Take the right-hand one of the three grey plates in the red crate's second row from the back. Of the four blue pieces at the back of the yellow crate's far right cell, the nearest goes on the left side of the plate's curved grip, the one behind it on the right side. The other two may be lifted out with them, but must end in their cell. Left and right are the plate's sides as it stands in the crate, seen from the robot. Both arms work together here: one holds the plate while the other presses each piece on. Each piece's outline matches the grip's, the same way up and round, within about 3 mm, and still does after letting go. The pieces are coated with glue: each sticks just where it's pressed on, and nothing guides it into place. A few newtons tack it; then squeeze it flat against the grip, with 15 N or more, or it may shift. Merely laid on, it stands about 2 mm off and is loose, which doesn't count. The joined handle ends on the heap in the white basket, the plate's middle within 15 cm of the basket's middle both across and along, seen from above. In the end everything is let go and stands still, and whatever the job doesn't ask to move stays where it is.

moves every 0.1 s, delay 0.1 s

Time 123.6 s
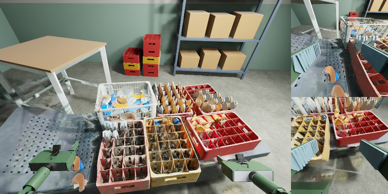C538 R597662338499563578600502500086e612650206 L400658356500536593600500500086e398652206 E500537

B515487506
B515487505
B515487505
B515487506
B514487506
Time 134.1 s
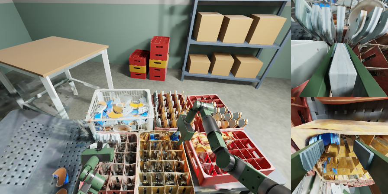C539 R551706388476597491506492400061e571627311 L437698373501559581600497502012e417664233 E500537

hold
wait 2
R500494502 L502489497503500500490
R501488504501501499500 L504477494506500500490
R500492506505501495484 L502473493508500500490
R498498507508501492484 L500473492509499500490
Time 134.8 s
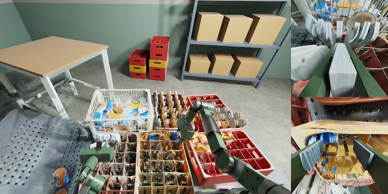C539 R551703388478597492505493400056e570628310 L437691372501554584600497501012e417664229 E500537

R496500507509501491476 L500473491509499500490
R495500509510501490480 L500473490508500500490e499497482
R495500509510501490476 L500472488506500500490e495498485
R495500509509500491481 L499471486504500501490
R499501507505500494494 L500468484
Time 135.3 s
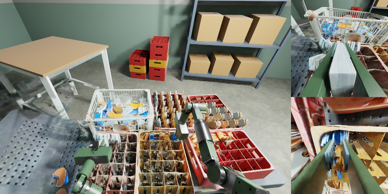C539 R550703393496599510503510401014e562632303 L438675367500541591600496502012e419662220 E500537

R502503505 L500464484
R501503504e509500504 L501467487501500499490
R500502503500501501500e509501503 L501472489
R501501502 L501485494e496501502
L500496499e494501503
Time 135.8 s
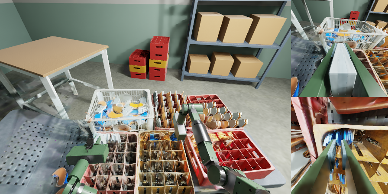C539 R549705395499599512503513401011e562633303 L438659360500539592600496502012e419662217 E500537

hold
hold
hold
R501501501501499500500
R501502501
R501503500501500499500
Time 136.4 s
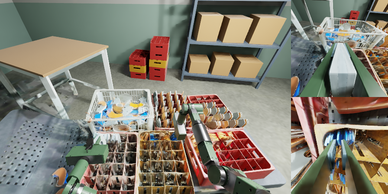C539 R549705396499599513504514401011e562633303 L438659359500540592600496502012e418662217 E500537

R501503500
R500504499
R500503499
R500502499499500501500
R501502499e506501501
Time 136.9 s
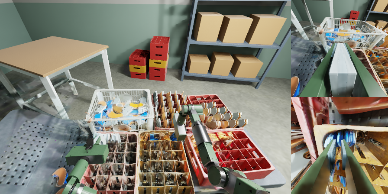C539 R549706396499599514504514401011e562634302 L438659359500540592600496502012e418662217 E500537

R501503500
R502503500
R501503500
R501503500
R501503500
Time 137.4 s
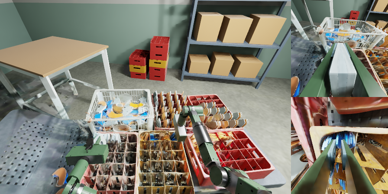C539 R550708396499599514504514401011e564634303 L438659359500540592600496502012e418662217 E500537

R501502500
R501502500
R501503501
R501503500501500500500
Re504504498
